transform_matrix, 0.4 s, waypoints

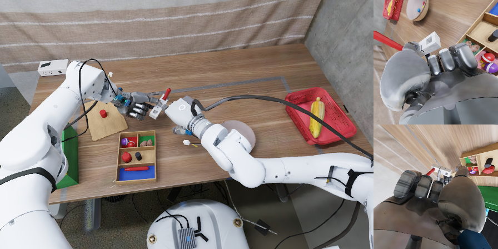R 499 57 207, 42 4 -91, -88 -22 -42, 49, tips -54 -133 235, -52 -194 236, -20 -142 134, 1 -143 131, 21 -149 124. L 618 92 141, -34 -90 -28, 14 25 -96, 19, tips -63 151 217, -63 179 218, -32 149 122, -11 150 120, 9 156 113. Camera 68 86 850, 53 -10 -84, -18 -98 0
right matrix: 0.217 -0.882 0.418 0.499 -0.975 -0.220 0.041 0.057 0.056 -0.417 -0.907 0.207; gripper: 0.049; thumb: -0.054 -0.133 0.235; index: -0.052 -0.194 0.236; middle: -0.020 -0.142 0.134; ring: 0.001 -0.143 0.131; little: 0.021 -0.149 0.124
left matrix: -0.929 0.137 -0.343 0.618 0.368 0.246 -0.897 0.092 -0.038 -0.960 -0.279 0.141; gripper: 0.019; thumb: -0.063 0.151 0.217; index: -0.063 0.179 0.218; middle: -0.032 0.149 0.122; ring: -0.011 0.150 0.120; little: 0.009 0.156 0.113

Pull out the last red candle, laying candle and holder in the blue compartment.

right matrix: 0.213 -0.854 0.475 0.543 -0.955 -0.285 -0.082 0.019 0.206 -0.436 -0.876 0.217; gripper: 0.050
left matrix: -0.890 0.194 -0.413 0.617 0.456 0.369 -0.810 0.056 -0.005 -0.909 -0.417 0.136; gripper: 0.000; little: 0.009 0.157 0.113
